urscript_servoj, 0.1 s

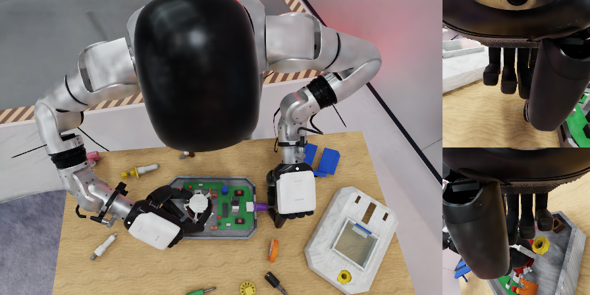R joints -29 -61 12 11 -2 -42 18, 152 -47 237, -51 69 -52, 81 59 -1, 45, tips 5 84 207, -10 179 199, -14 78 131, -32 80 122, -51 87 115. L joints -27 62 -49 -38 19 55 35, 179 144 195, -5 -49 -87, -99 11 -1, 6, tips -59 -106 196, -68 -153 184, -50 -79 119, -66 -79 108, -83 -84 96. Camera 295 -6 895, -39 5 -92, 13 99 0
servoj([-0.5142, -1.0696, 0.2061, 0.1880, -0.0355, -0.7267, 0.3178]) # right
rq_move(147) # right
set_thumb([0.005, 0.084, 0.207]) # right
set_index([-0.010, 0.179, 0.199]) # right
set_middle([-0.014, 0.078, 0.131]) # right
set_ring([-0.032, 0.080, 0.122]) # right
set_little([-0.051, 0.087, 0.115]) # right
servoj([-0.4627, 1.0796, -0.8492, -0.6652, 0.3245, 0.9602, 0.6034]) # left
rq_move(241) # left
set_thumb([-0.059, -0.106, 0.196]) # left
set_index([-0.068, -0.153, 0.184]) # left
set_middle([-0.050, -0.079, 0.119]) # left
set_ring([-0.066, -0.079, 0.108]) # left
set_little([-0.083, -0.084, 0.096]) # left

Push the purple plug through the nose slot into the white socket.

servoj([-0.5096, -1.0730, 0.2012, 0.1737, -0.0385, -0.7179, 0.3087]) # right
rq_move(123) # right
set_index([-0.010, 0.180, 0.199]) # right
servoj([-0.4536, 1.0806, -0.8435, -0.6625, 0.3207, 0.9464, 0.6088]) # left
rq_move(203) # left
set_index([-0.069, -0.156, 0.185]) # left
